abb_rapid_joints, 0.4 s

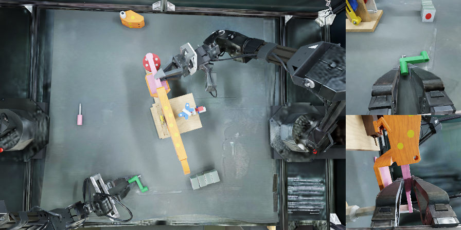R joints -43 30 18 -77 -82 -41, 152 12 167, -55 84 3, 14 6 99, 13. L joints -53 30 36 89 64 -153, -169 101 14, 40 -83 -40, -90 -43 -3, 13. Camera 10 10 846, 5 -6 -100, 1 -100 6
T_ROB_R: MoveAbsJ [-42.9,29.8,18.4,-77.5,-82.1,-41.2], vmax, fine, tool0;
T_ROB_R: g_MoveTo 12.9;
T_ROB_L: MoveAbsJ [-53.0,29.9,35.9,89.3,63.8,-152.6], vmax, fine, tool0;
T_ROB_L: g_MoveTo 12.7;

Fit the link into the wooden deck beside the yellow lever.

T_ROB_R: g_MoveTo 0.0;
T_ROB_L: MoveAbsJ [-53.3,21.8,36.9,85.9,64.1,-145.0], vmax, fine, tool0;
T_ROB_L: g_MoveTo 0.0;
